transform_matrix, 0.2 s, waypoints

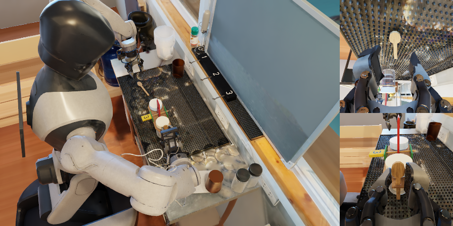R 328 -121 125, 4 100 1, 100 -4 0, 21. L 321 307 71, 7 -33 -94, 98 21 0, 43. Camera 106 -749 1082, 22 58 -78, 93 -36 0
right matrix: -0.001 0.999 0.037 0.328 -0.010 -0.037 0.999 -0.121 1.000 0.000 0.010 0.125; gripper: 0.021
left matrix: -0.194 0.978 0.071 0.321 0.920 0.206 -0.334 0.307 -0.342 0.000 -0.940 0.071; gripper: 0.043

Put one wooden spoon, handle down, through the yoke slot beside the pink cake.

right matrix: 0.003 1.000 0.030 0.327 -0.003 -0.030 1.000 -0.120 1.000 -0.003 0.002 0.123; gripper: 0.034
left matrix: -0.195 0.978 0.071 0.321 0.919 0.207 -0.334 0.307 -0.342 0.000 -0.940 0.071; gripper: 0.044
